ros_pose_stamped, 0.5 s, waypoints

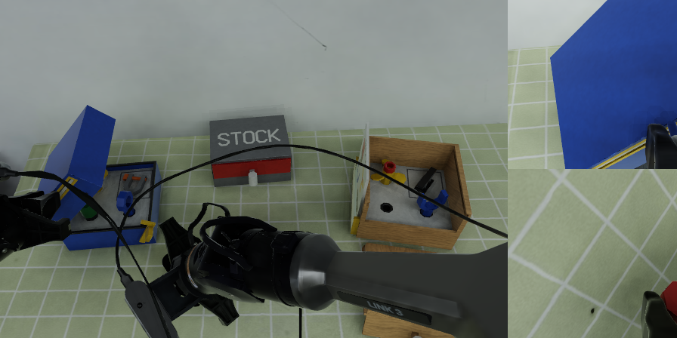R 309 153 55, 40 37 -84, 65 54 54, 22. L 368 327 151, 86 -13 -49, -14 -99 3, 15. Camera 24 42 581, 67 2 -74, -1 -100 -4
right_pose: {position: {x: 0.3087, y: 0.1525, z: 0.0552}, orientation: {x: 0.403, y: 0.870, z: 0.264, w: 0.105}}
right_gripper: {position: 0.0217}
left_pose: {position: {x: 0.3684, y: 0.3267, z: 0.1507}, orientation: {x: 0.862, y: -0.053, z: 0.503, w: 0.047}}
left_gripper: {position: 0.0149}

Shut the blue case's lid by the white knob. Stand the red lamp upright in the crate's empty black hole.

right_pose: {position: {x: 0.2853, y: 0.1686, z: 0.0877}, orientation: {x: 0.541, y: 0.722, z: 0.429, w: -0.047}}
right_gripper: {position: 0.0171}
left_pose: {position: {x: 0.3722, y: 0.2756, z: 0.1175}, orientation: {x: 0.864, y: -0.056, z: 0.500, w: 0.038}}
left_gripper: {position: 0.0103}
